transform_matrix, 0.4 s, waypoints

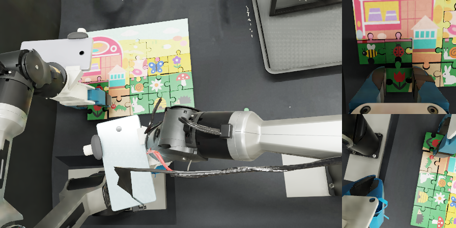R 64 152 52, 1 42 -91, 99 13 7, 0. L 212 282 24, 13 1 -99, -7 -100 -2, 46. Camera 1 0 703, 23 14 -96, -9 -98 -16
right matrix: -0.146 0.989 0.010 0.064 0.897 0.128 0.424 0.152 0.418 0.071 -0.906 0.052; gripper: 0.000
left matrix: 0.989 -0.066 0.133 0.212 -0.068 -0.998 0.015 0.282 0.132 -0.023 -0.991 0.024; gripper: 0.046

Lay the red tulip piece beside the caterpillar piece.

right matrix: -0.143 0.990 0.013 0.064 0.895 0.124 0.428 0.152 0.421 0.073 -0.904 0.051
left matrix: 0.992 -0.068 0.102 0.216 -0.068 -0.998 -0.001 0.282 0.102 -0.005 -0.995 0.020; gripper: 0.041
